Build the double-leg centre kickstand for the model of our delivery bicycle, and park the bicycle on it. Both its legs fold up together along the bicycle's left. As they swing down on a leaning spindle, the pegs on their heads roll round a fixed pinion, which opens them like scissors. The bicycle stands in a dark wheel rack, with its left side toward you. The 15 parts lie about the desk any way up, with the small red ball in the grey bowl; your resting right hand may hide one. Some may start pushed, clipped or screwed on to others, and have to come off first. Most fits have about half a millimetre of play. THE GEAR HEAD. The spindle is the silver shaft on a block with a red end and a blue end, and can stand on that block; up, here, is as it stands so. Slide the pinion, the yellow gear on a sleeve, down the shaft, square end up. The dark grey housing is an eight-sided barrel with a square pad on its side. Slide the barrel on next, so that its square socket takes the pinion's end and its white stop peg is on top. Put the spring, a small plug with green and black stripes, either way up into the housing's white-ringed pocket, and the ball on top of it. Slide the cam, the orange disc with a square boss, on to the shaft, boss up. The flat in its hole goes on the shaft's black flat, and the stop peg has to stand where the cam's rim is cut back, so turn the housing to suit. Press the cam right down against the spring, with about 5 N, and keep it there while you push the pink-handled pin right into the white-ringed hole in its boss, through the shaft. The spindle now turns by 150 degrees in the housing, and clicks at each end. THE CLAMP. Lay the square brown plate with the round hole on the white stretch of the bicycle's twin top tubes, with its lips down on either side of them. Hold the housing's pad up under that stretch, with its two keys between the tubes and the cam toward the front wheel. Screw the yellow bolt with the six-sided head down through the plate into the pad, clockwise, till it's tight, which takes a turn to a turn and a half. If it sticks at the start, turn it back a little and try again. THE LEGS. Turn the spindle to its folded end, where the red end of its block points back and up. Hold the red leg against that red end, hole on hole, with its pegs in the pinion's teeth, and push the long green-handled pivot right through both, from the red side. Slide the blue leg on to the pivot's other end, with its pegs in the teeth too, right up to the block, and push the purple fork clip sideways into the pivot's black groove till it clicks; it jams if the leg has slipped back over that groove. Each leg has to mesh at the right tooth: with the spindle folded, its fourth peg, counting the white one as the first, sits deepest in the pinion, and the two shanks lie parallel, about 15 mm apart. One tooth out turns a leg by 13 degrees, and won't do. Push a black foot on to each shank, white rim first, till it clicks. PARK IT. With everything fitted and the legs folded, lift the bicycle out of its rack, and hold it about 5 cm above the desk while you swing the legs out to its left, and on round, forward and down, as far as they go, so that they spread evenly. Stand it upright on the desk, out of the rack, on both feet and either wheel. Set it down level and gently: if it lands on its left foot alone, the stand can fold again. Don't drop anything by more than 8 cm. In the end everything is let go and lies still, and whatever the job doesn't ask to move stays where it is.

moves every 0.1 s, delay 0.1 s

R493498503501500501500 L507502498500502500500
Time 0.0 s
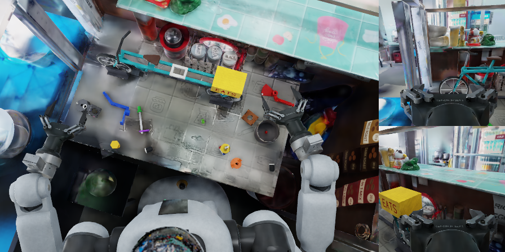C580 R572737327472525593595496530102e594748174 L400734317522521595597502477102e394747159

R486495506503500501500 L514505495500505500500
R474491509505500502485e508497505 L524509491499509500494e487478487
R467489511506500503485e511496508 L529511490499510500494e482473487
R466492509504498502489 L526513490498509500495
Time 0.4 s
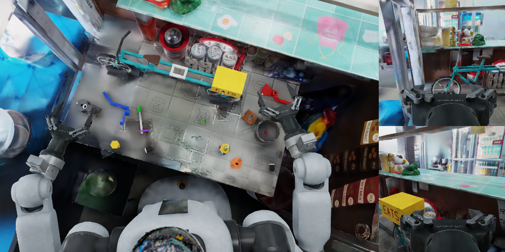C580 R566735330473520594596497528094e594749176 L407736315530521593595502469099e392743156

R467490510505499503485 L528512489499510500494
R466487512506500503488 L531511489499511500495
R463487512506499503491e508506521 L532513489499512500500e487485499
R476491508504499502500e513497514 L520509493499507500500e488487499
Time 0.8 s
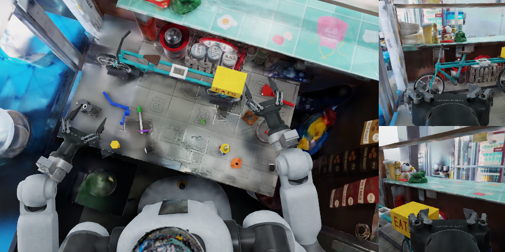C580 R553731335472512595596498528077e595752182 L420740311544522587589502455092e388737154

R475493507504499502488 L519510492498507500494
R470490510505500502488 L527510490499510500495
R463488512506499503492 L533512488499512500500
R476491508504499502500 L520509492499507500500
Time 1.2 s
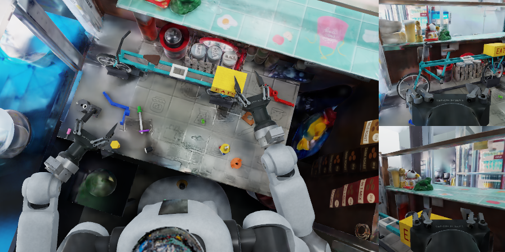C580 R543728338472505596596499528066e597754189 L430743307554523581583501444087e384733155

R477492508504500503488e499508519 L520509492499507500495
R473491511505501503488e495511524 L527511490499510500495
R464490512506499503491 L532512488499512500500
R477493508504499502500 L519507493500507500500
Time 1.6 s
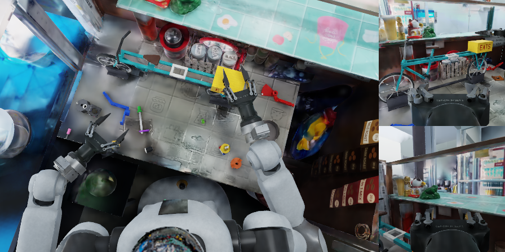C580 R532724342472498596596500528054e594759197 L440747304564523573575501434083e380732157

R479495507502499501488 L520508493500507500494
R475494509503500500488 L528510490500510500494
R469494510503499501491 L533512488499512500500
R473499505500497498500 L533512488499512500494
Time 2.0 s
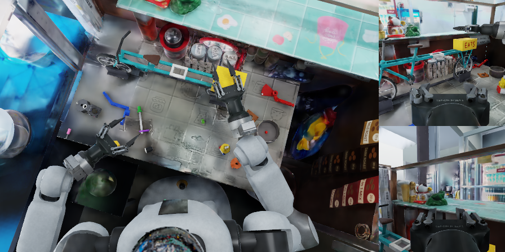C580 R522721345471493596596500529043e590763206 L451751300573524564566500425077e376731162

R478503501498496495500 L533512488499512500495
R481504499497496494500 L533512488499512500500
R482505495496495492500 L532511488499512501494
R483506493495494491500e520488519 L532511488500512501495
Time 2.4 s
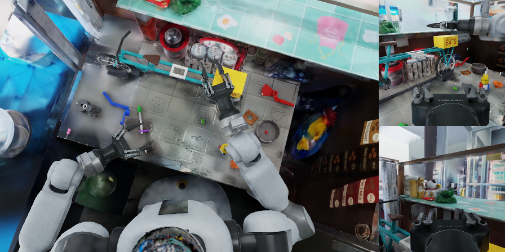C580 R514723346466498594594494533041e589764213 L465755295583524550552500415071e370732171

R484507492495493491500e524485522 L532511488500512500500
R485507492495493490500 L532512488499512500494
R485508492494494490500 L532513488499512500495
R485506492494494491500e521482529 L532512488499512500500
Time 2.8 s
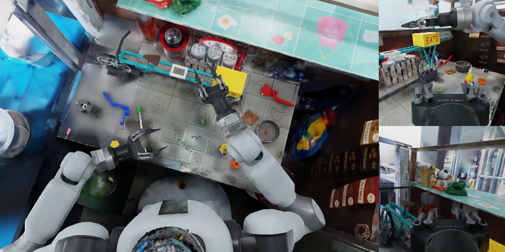C580 R508727343459512590589485542041e597759221 L478760290590525535537500407065e367735183

R483507492494493490500e544456544 L532512488499512500494
R485508492494493487500 L533511489499512500494
R488507494496494489500 L526509491499509500500
R486507493495493488500 L519507494500506500500
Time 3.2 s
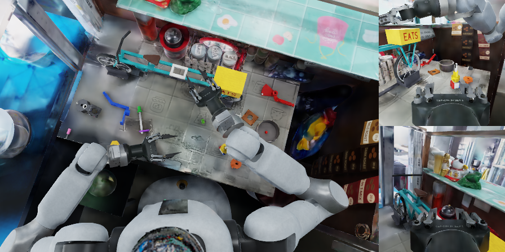C580 R501730340453526584583479552041e610743238 L492765286595526519521499402058e369743194

R481513490492492486500e524426556 L517506494500506500500
R484511493493492484500 L510503497499504499500
R483512493493492484500 L503501500
R483511494493492484500e494422549
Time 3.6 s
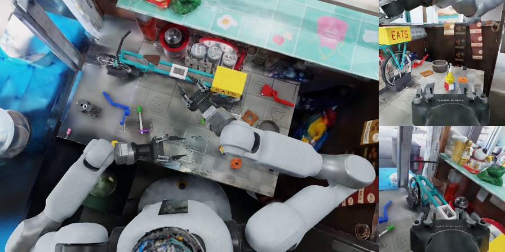C580 R493736335450545574571473565041e616718258 L497766284596525513514498401057e372747199

R483511494493491485500
R486509494494490485500
R489512491493490485500e480426526
R502510489495489486500
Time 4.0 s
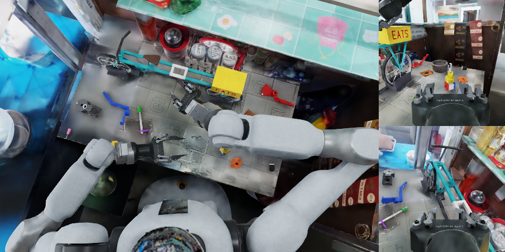C580 R486742330452564560555468577041e612690273 L497766284596525513514498401057e372747199

R512509486497487488500
R522511483497486489500
R528511482497486489500e509462476
R530510482497486489500e509470475
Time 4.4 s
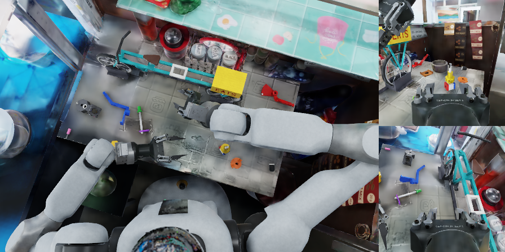C580 R489746323452575546532466589041e611670271 L497766284596525513514498401057e372747199

R528509481497486490500
R528510480497486491500
R528511480497485490500
R527511480497485490500e499474484
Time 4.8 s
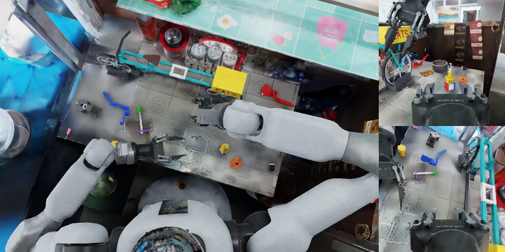C580 R500751314455584532506467594041e614661263 L497766284596525513514498401057e372747199

R526510481497486491500e495471486
R528510480497485490500
R527511480497485490500
R526511480497485490500
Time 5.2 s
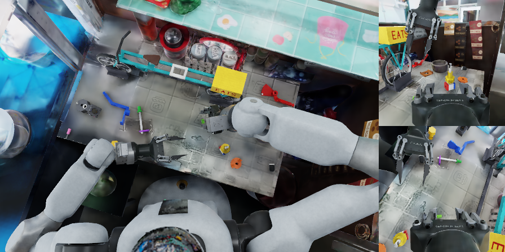C580 R510755305462591518480473594041e614653258 L497766284596525513514498401057e372747199

R526511479497485490500e492481496
R526510479497485490500e491481497
R527511478497485489500
R524511478497485490500
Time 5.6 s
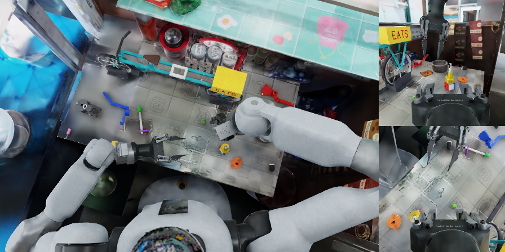C580 R520760296472596506456481588041e611647256 L497766284596525513514498401057e372747199

R521509480497487492500
R516507485497490494500
R513506488498492495500
R512505490499493495500
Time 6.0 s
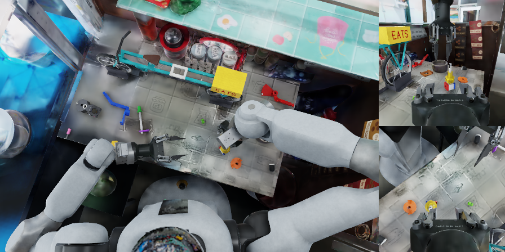C580 R528763289482598499440490580041e609644256 L497766284596525513514498401057e372747199

R510504490498494496500e500501502
R508503492498495497500e501502502
R505503494499496498500
R504502496500497498500
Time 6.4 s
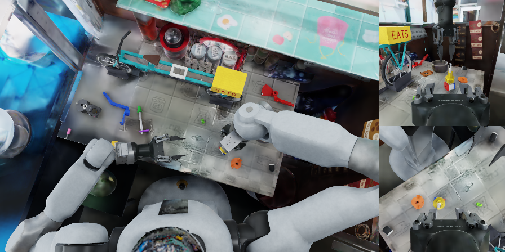C580 R531765286488599496434495575041e608643257 L497766284596525513514498401057e372747199

R505502494499497498500
R505502494499497498500
R506503495499497498500
R505502496499497498500
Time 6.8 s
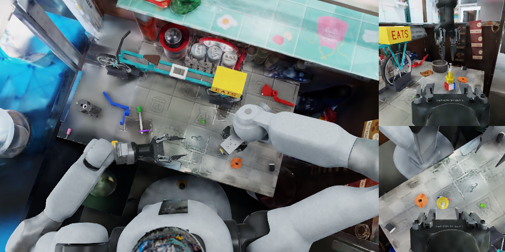C580 R533766284490599495431497572041e608643257 L497766284596525513514498401057e372747199

R503501497
hold
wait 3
R500506499500503500500
R499512499500506500500
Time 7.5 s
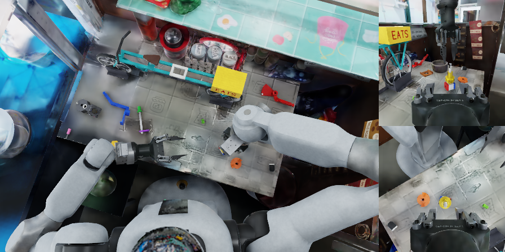C580 R534766284491599494430498571041e607643258 L497766284596525513514498401057e372747199

R499519497500509500495
R499521496500510500495
R499519495499508500500
R499514496499506500500
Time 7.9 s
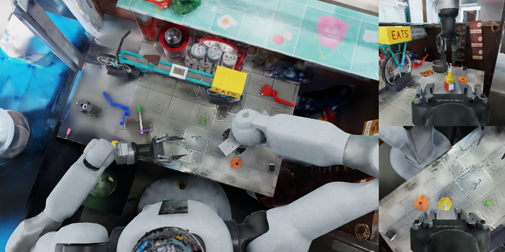C580 R534773283491600496439498579037e607646261 L497766284596525513514498401057e372747199

R499512498500505500500
R499510499500504500500
R499509497499503500500
R499508499500503500500
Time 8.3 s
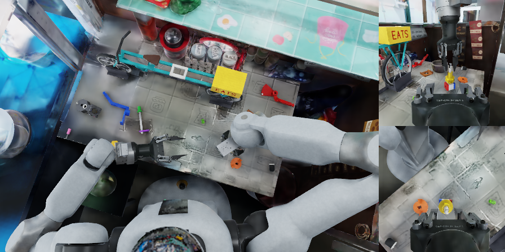C580 R533777283491599496443498582037e607648264 L497766284596525513514498401057e372747199

R499508500500503500500
R500506500e493496505
R500505500e492493505
R501504502
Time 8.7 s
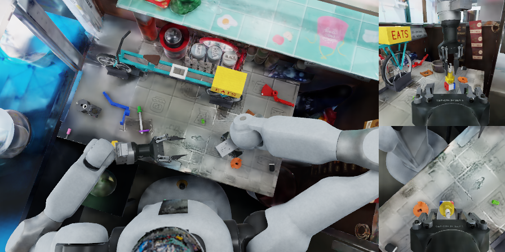C580 R533780282490599496446498584037e606649266 L497766284596525513514498401057e372747199

R500503501500501500471
R500502501500501500471
R500501501500501500480
R500500501500501500489
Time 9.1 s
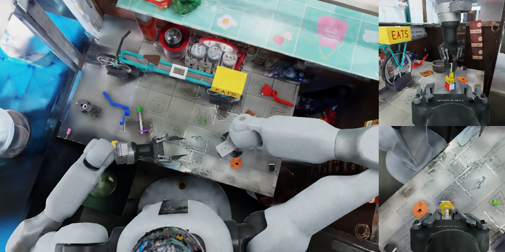C580 R533781282491599496446498584020e605648266 L497766284596525513514498401057e372747199

R500500501500501500489
R500500501500501500489
hold
hold
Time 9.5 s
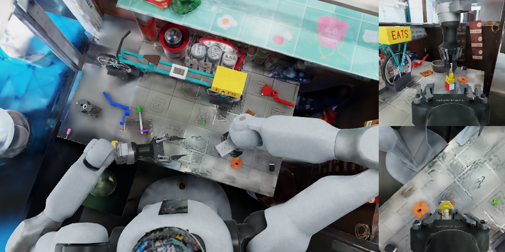C580 R533781282491599496446499584020e605648266 L497766284596525513514498401057e372747199

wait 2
R500497501
R500494501
R500487501
R499481500
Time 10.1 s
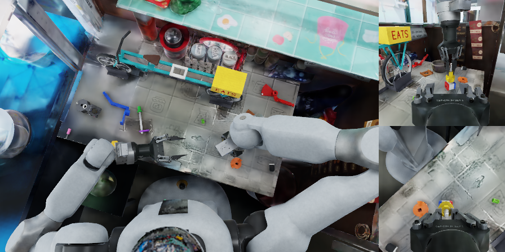C580 R534780282491600496447499585020e605647265 L497766284596525513514498401057e372747199

R498477499e500483484
R498476499e499482483
R500476499
R500476499
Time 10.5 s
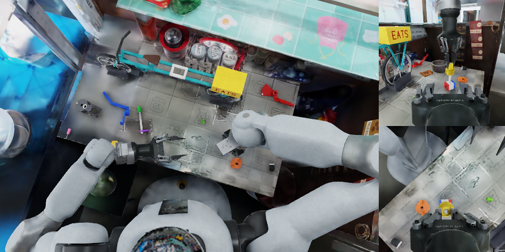C580 R533771282491599496447499585020e605642260 L497766284596525513514498401057e372747199

R499476499 L500499500500499500500
R498476499 L501497501500498500500
R498476499 L502493501499496500500
R498476499 L503490502499495499500
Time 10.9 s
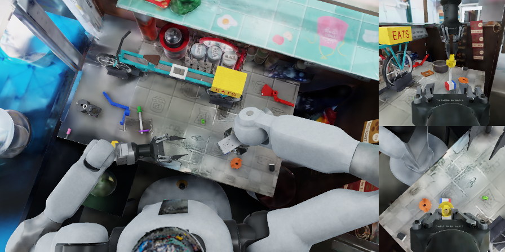C580 R534762282491600496447499585020e607639253 L497766284596525515516497401057e372747198

R495479501500498503490 L503488501499494498500
R492482502499497506490 L503488501499494499500
R487488505497497510490 L504487501499494499500
R483493506495496514490 L504486502499494498500
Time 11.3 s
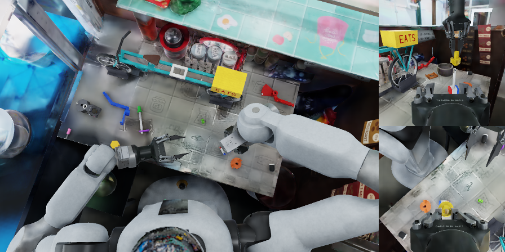C580 R531755282486599494445497583020e609639248 L498762285594524522524495403057e373747194

R481497507494496516490 L504486501499494498500
R480498507494496516490 L503487501499493499500
R479498507494496516490 L503487501499494499500
R479498507493495517490 L503488500499495499500
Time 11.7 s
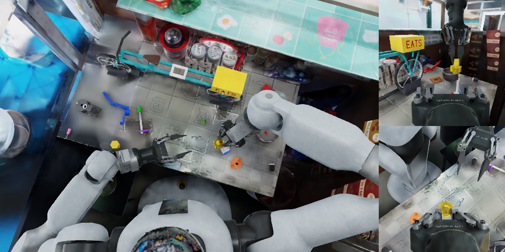C580 R523753285465592484441491580020e614646250 L499757286592523531533493406057e374748190

R481499507494495516490 L502491501499496499500
R484500507495497514490e505521512 L502494500
R487499505496498511490e504517510 L501497501500498500500e495495501
R490499504496498508490 Le493493502
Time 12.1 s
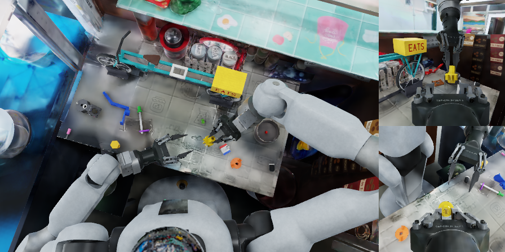C580 R516753287448581474438485577020e616653254 L500754287591522535537491408057e376749188

R491498503497498507490
R493499502498498506490
R493499502498498506490
R494499502499498505490
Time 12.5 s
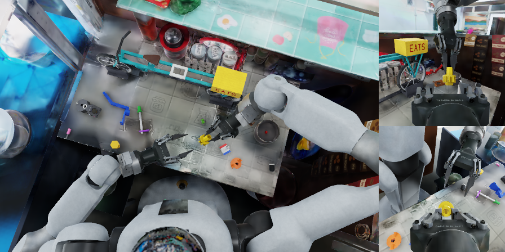C580 R513752288441575470438482576020e615657258 L500754287591522535538491408057e374747189

R494499502499498505490 Le494494503
R493499502498498505490 Le493494504
R495500502498499503490
R498500501
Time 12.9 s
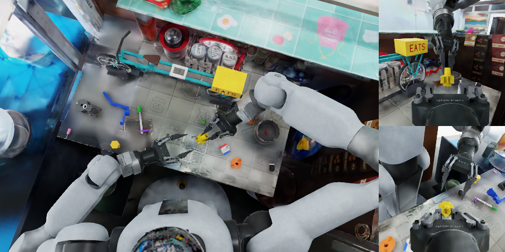C580 R511753289437570467438480576020e615658260 L500754287591522536538492408057e373746190

hold
R499498499
R499498499
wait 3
L504501501
L509503503
L513505505500500500493
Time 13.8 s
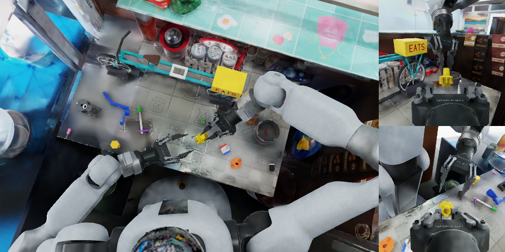C580 R510752289436570466438480576020e614658261 L501754287591522535538492408057e373747191

L513506505500500500493
L511505505500500500495e504507512
L506503503e499501510
L505502502
